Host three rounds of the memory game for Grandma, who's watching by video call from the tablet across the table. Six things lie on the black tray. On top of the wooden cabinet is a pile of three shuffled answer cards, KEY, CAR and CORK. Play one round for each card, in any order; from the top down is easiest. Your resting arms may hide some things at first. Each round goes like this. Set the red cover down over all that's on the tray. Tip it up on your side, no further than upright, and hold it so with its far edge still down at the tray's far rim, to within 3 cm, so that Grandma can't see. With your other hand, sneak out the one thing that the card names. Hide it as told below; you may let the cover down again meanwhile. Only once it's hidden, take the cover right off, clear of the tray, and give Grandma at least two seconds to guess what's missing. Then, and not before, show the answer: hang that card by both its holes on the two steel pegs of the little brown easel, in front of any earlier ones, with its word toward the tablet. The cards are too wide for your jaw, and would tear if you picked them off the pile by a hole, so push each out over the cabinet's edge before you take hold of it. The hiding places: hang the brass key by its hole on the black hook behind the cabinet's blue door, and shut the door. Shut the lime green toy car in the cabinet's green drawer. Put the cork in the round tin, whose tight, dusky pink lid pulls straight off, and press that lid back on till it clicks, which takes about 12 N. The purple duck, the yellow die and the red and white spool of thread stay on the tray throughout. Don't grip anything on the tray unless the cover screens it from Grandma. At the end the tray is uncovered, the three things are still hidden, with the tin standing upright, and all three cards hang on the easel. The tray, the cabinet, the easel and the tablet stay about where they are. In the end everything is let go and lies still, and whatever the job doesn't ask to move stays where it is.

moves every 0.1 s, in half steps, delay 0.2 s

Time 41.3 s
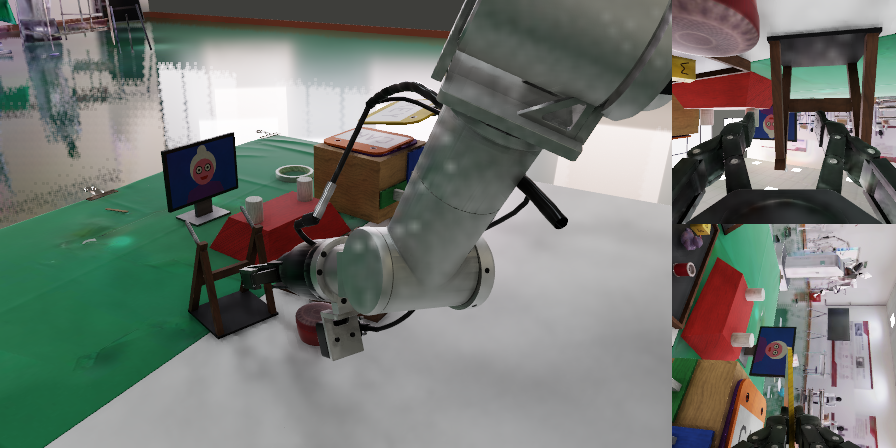C524 R544574537401516505484401502005e670511500 L473612443457540581588498548057e538513352

R388478400500500506496
R388478400500500506496
R388478400494496504496e451542482
R388480402492492500496e444536506
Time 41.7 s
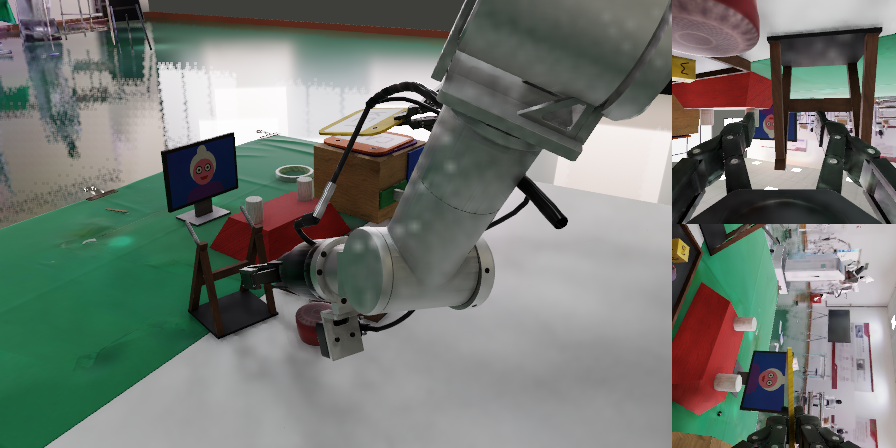C524 R524575518402517504483401502005e664518495 L473612443457540581588498548057e538513352

R384480398486484493496
R382476398480478487496
R384476404479482483496
R385478406479486479496
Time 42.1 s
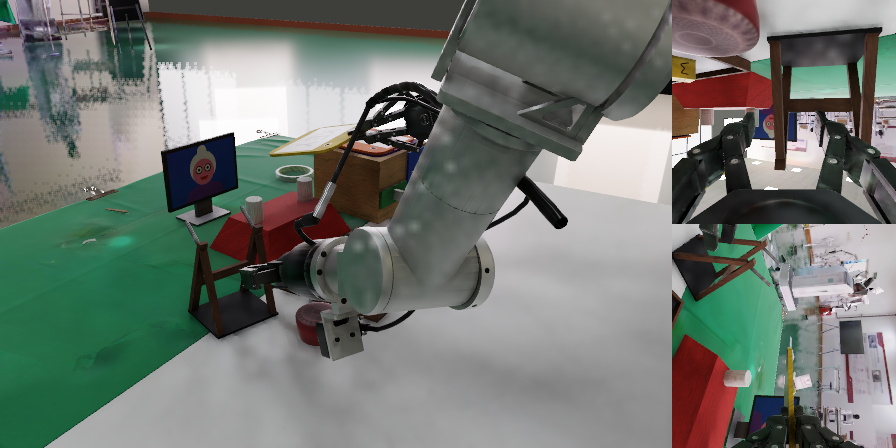C524 R503576498403525494474404511005e649524499 L473612443457540581588498548057e538513352

R388486402475494475496
R388488404473502475496
R390492402469516473496
R391500408469528471496
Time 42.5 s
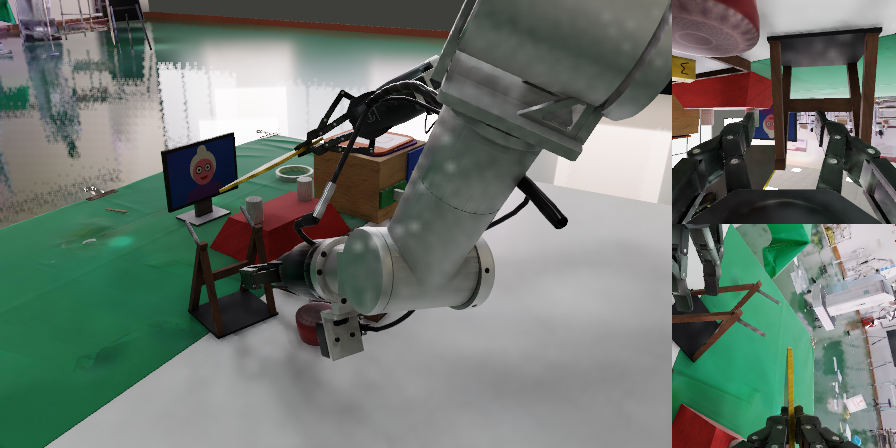C524 R482578480411543485455415528005e623526507 L473612443457540581588498548057e538513352

R401498408469534475496
R409500413471538477496
R436506434477530483496
R456506452482518489496
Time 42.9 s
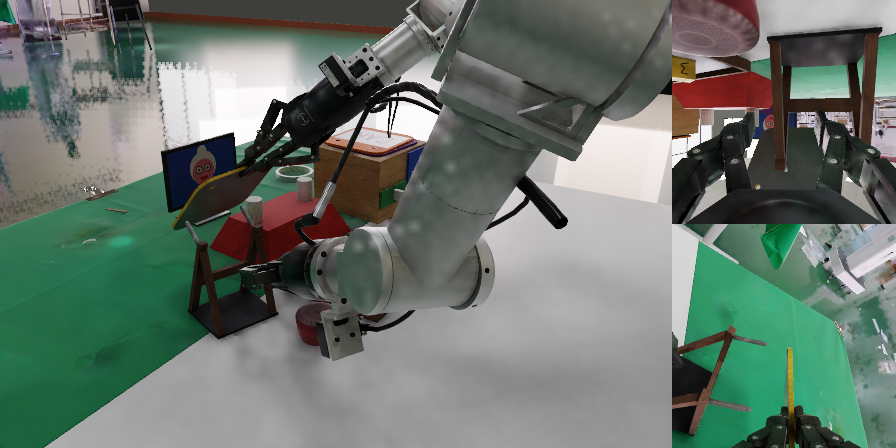C524 R463581463419559496449434555005e596528492 L473612443457540581588498548057e538513352

R476526487494508494496e436458544
R484534499500502500496
R494526500
R498506496
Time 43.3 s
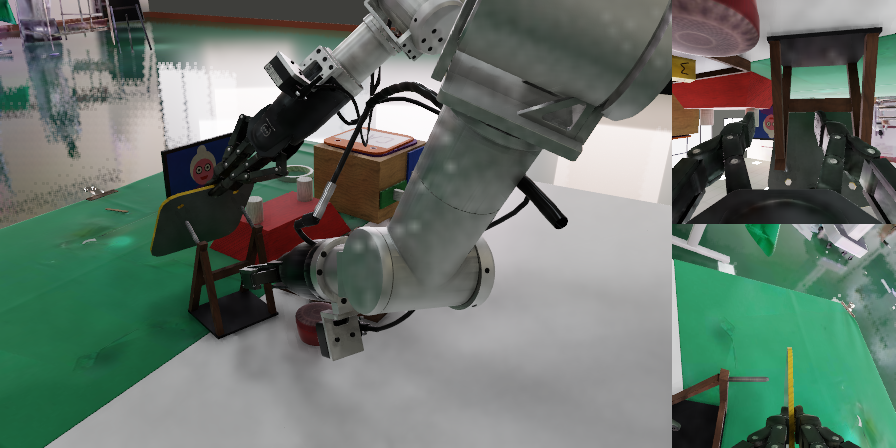C524 R457586457423563499451442565005e582521489 L473612443457540581588498548057e538513352

R494488492
R494488492
R494488492
R496490492
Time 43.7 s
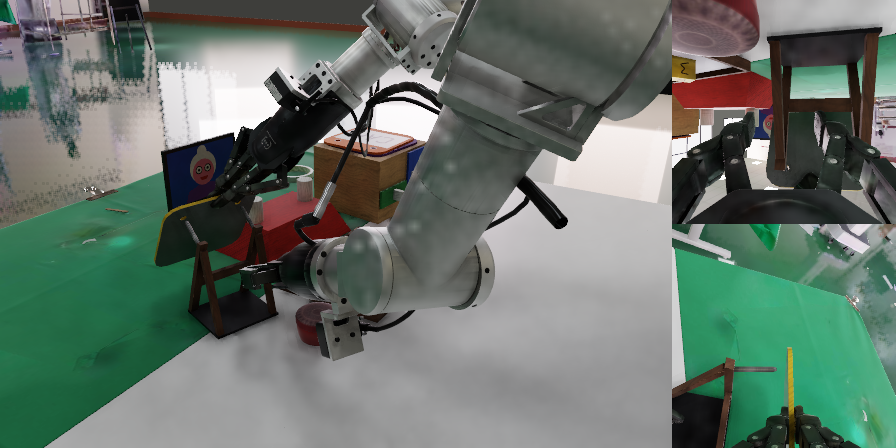C524 R458588458423564499451442565005e582521489 L473612443457540581588498548057e538513352

R496492494
R498496498
hold
hold
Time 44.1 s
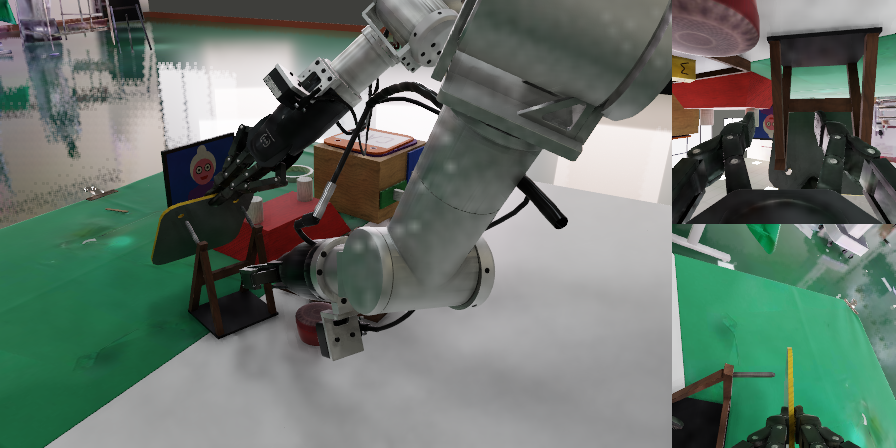C524 R457587457422563498451442566005e582521489 L473612443457540581588498548057e538513352

hold
R510506492
R519512485
R523518483
R517516487e508504504
R512514488496500498496e500498508
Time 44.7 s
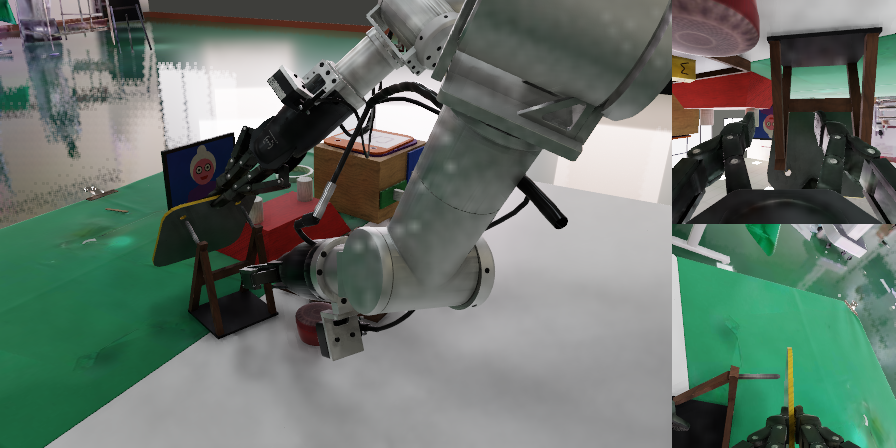C524 R459588455422563498452442566005e583522489 L473612443457540581588498548057e538513352

R510514490496498496496
R512516488490500492496
R515518483486500489496
R508510494494500494496
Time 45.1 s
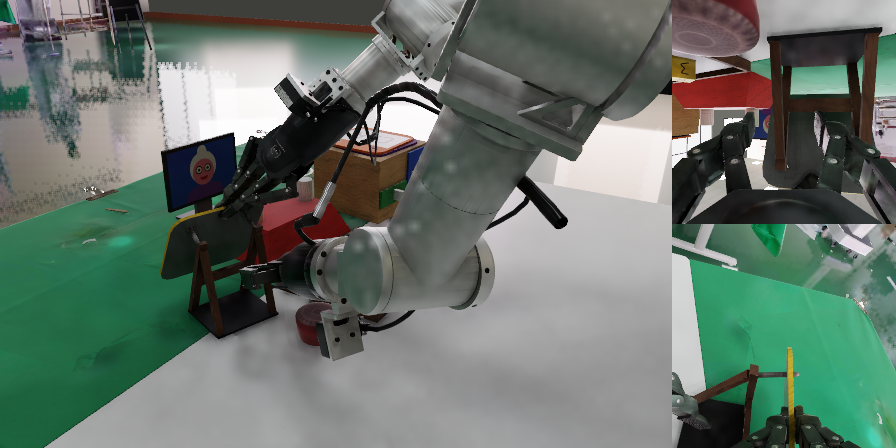C524 R462591451425565494450448569005e583522490 L473612443457540581588498548057e538513352

R500502504
hold
hold
hold
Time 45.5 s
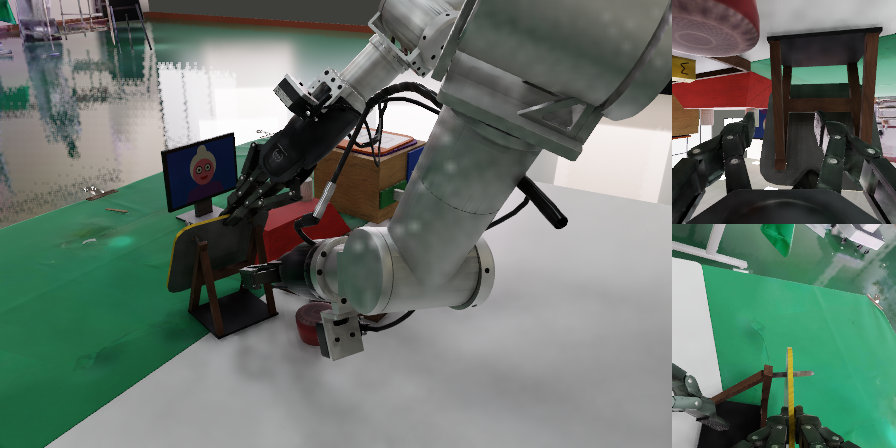C524 R463593450426567493448451570005e583522490 L473612443457540581588498548057e538513352

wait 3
R500500500500500500514 L526492513
R500500500500500500511 L551482524
R500500500500500500508 L563472538
L556468544504500498500
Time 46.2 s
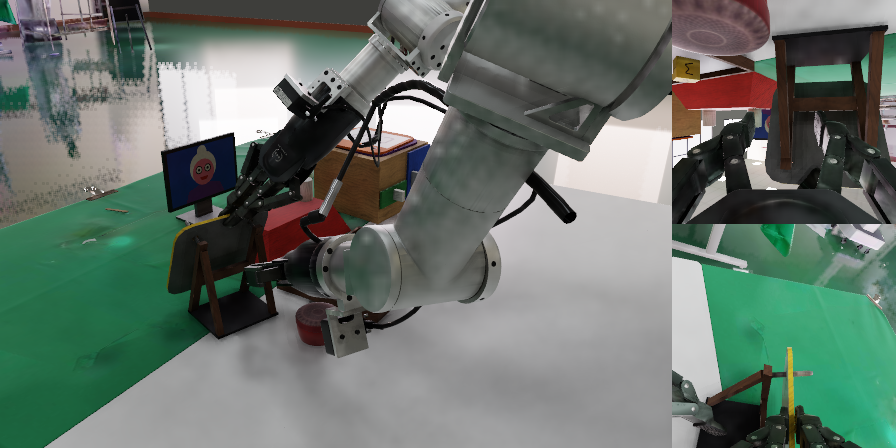C524 R463593450426567493448451570014e583522490 L478610446457540581588499547057e540512350

R514478495 L544462564
R526454489 L533460575
R528444493500498502520 L515452591
R524448503502496500520 L500454598
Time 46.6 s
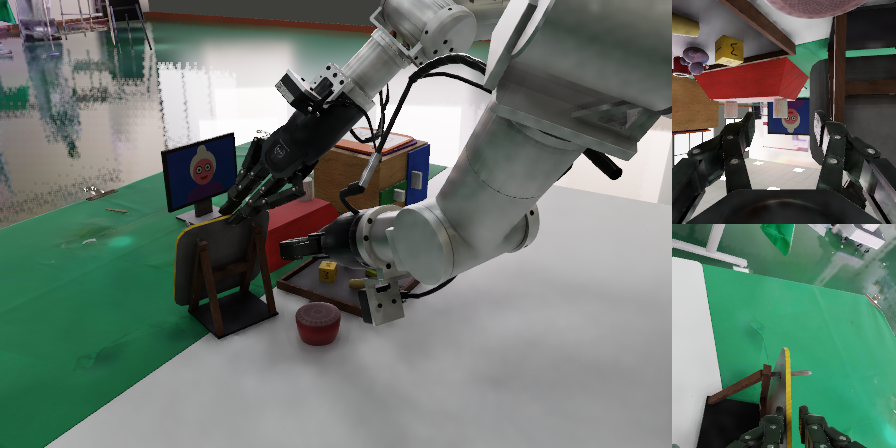C524 R466588450427568493448451570014e583522492 L488604457457540581588499547057e546514349

R519448535510488498514 L480462597502500502500
R508436560516480499500 L469472591
R515436591526472497500 L453482580
R524438599532466495500 L445490576
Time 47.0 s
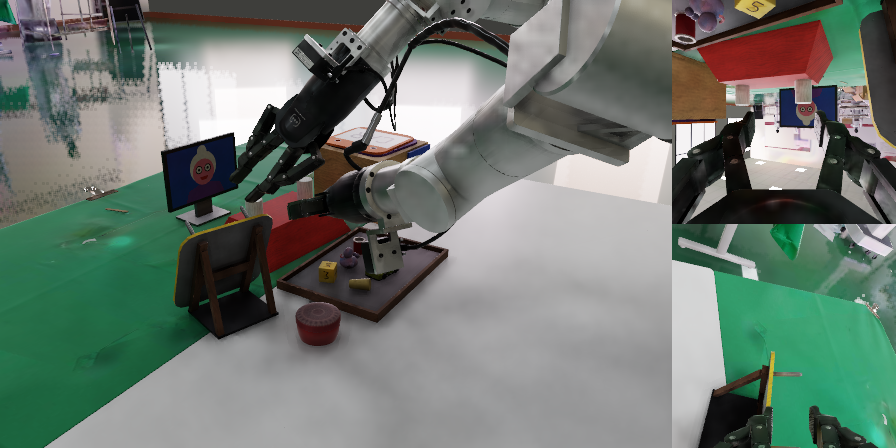C524 R470578455429569491441448561034e584519501 L486598476458540581589499546057e550520356

R542460604536462495500 L429508567500500504500
R554476600538456495500 L422520565
R570504597542454494500 L428526545
R573518595544456496500e556478562 L439524532500500500500
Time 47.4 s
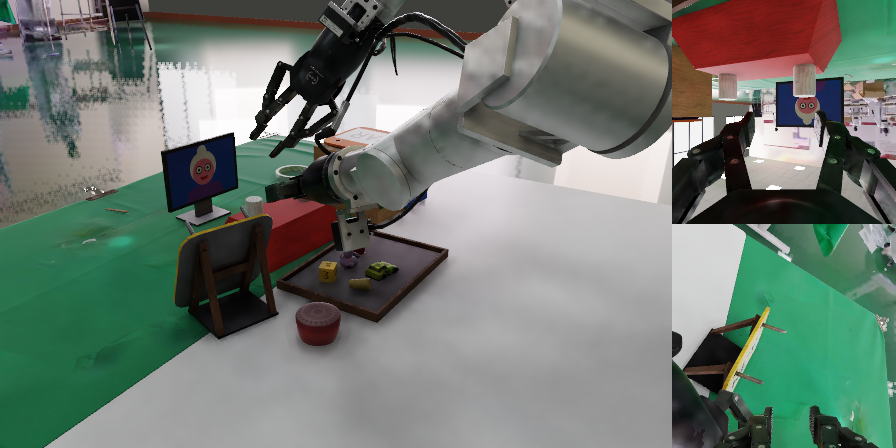C524 R480571475435575489425439527034e587510519 L474600490457539581588499547057e543524369

R587542587546456494500e572498545 L465516515
R597558586544458494500 L488504508
R603572582544464494500
R605578578544468494500e596518514
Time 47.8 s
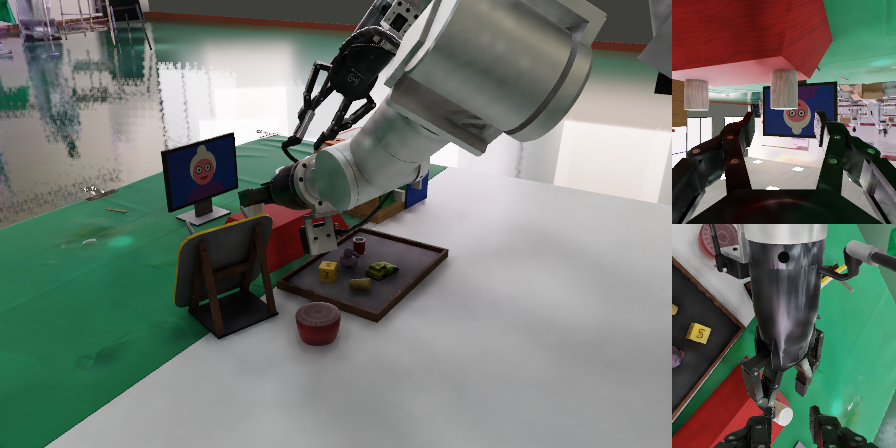C524 R495577495440580495423440479034e599506531 L466603494457539581588499547057e533522377

R608584568542470490500e598532494
R607588570542476490500
R607584572544480492500
R612586568544480490500e593526473
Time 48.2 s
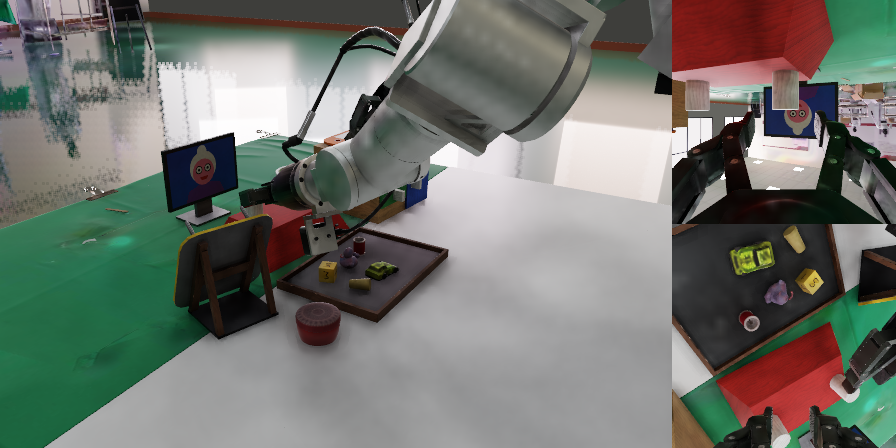C524 R513591514442581511429456445034e618509533 L466603494457539581588499547057e533523377

R610582566544482488500e592532459
R611582570542490488500
R588562555536492489500
R568548543530492491500
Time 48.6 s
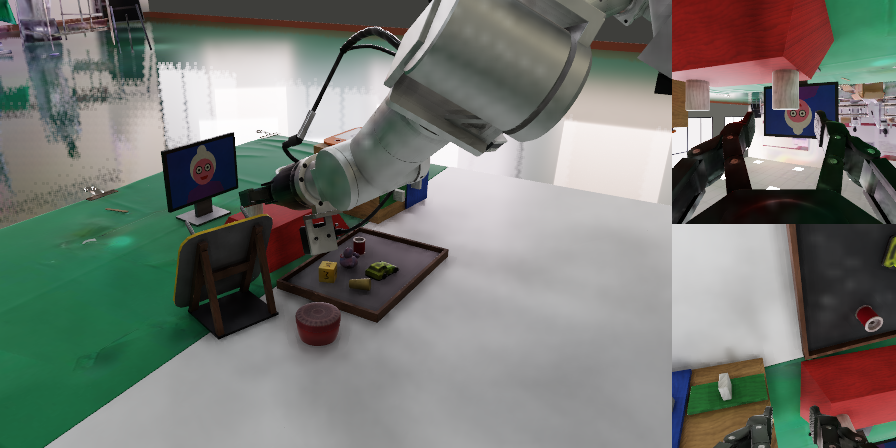C524 R532604531443575532436483425034e632513528 L466603494457539581588499547057e533523377

R537524521516496497500e535514471
R520518499e527510477
R506506494
R504502498
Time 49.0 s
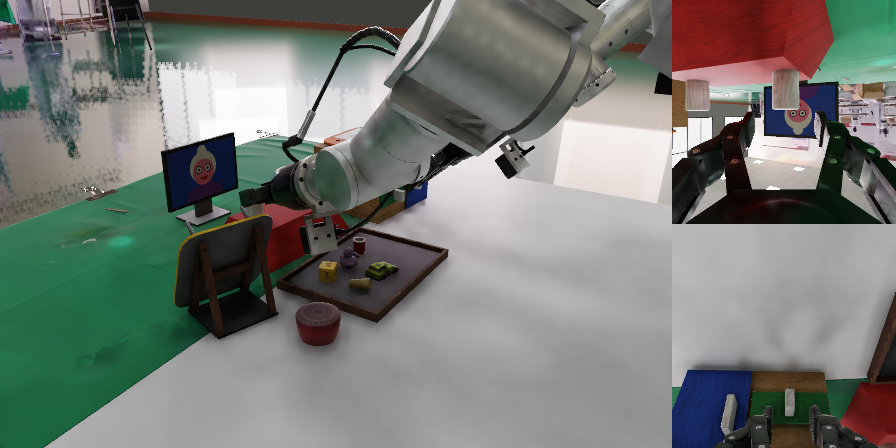C524 R540609536444572540438496422034e639515524 L466603494457539581588499547057e533523377

R504502496
R502502496
hold
hold
